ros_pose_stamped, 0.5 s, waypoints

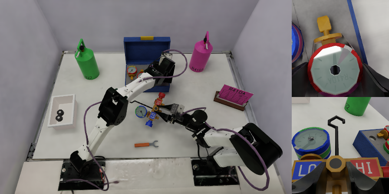R 234 -50 161, 42 90 8, 85 -42 31, 22. L 493 -95 81, 73 -20 -65, -26 -96 0, 58. Camera -173 20 939, 52 -1 -85, -2 -100 0
right_pose: {position: {x: 0.2344, y: -0.0496, z: 0.1608}, orientation: {x: -0.506, y: -0.450, z: -0.675, w: 0.294}}
right_gripper: {position: 0.0219}
left_pose: {position: {x: 0.4929, y: -0.0949, z: 0.0808}, orientation: {x: 0.900, y: -0.121, z: 0.416, w: 0.056}}
left_gripper: {position: 0.0579}

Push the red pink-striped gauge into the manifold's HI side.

right_pose: {position: {x: 0.2343, y: -0.0497, z: 0.1611}, orientation: {x: -0.505, y: -0.450, z: -0.675, w: 0.294}}
right_gripper: {position: 0.0000}
left_pose: {position: {x: 0.4919, y: -0.0960, z: 0.0831}, orientation: {x: 0.900, y: -0.121, z: 0.416, w: 0.056}}
left_gripper: {position: 0.0165}
